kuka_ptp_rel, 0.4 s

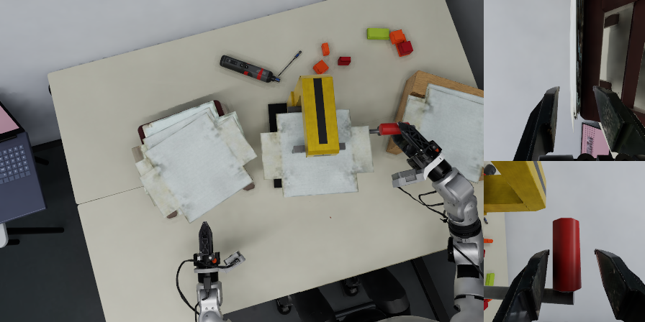R joints -63 -37 4 13 -40 -7 39, 459 -114 325, 89 45 -1, 2 -1 100, 44. L joints -22 61 0 43 39 -42 14, 372 344 155, 98 -19 1, 1 -1 -100, 34. Camera 350 260 1261, 14 -4 -99, -26 -97 0

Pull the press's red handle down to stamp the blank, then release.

R: PTP_REL {A1 -1.62, A2 0.79, A3 0.91, A4 3.26, A5 -0.69, A6 -0.78, A7 -1.46}
R: GRIP(0.0)
L: GRIP(34.1)
